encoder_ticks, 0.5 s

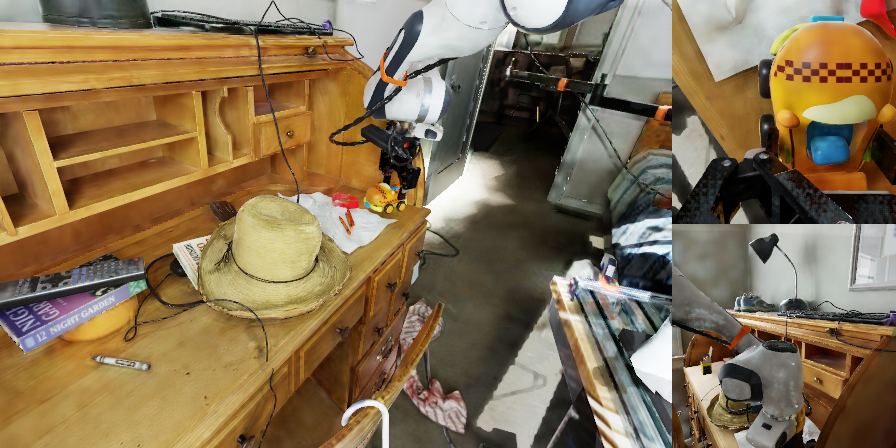R joints -5 48 -43 -101 48 137 61, 491 -456 56, 6 -4 -100, 73 -68 7, 65. Camera 385 461 439, 24 -84 -48, -95 -31 6
1996,2591,1558,902,2597,3604,2741,65

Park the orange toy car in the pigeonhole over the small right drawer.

2080,2590,1487,848,2607,3593,3052,25
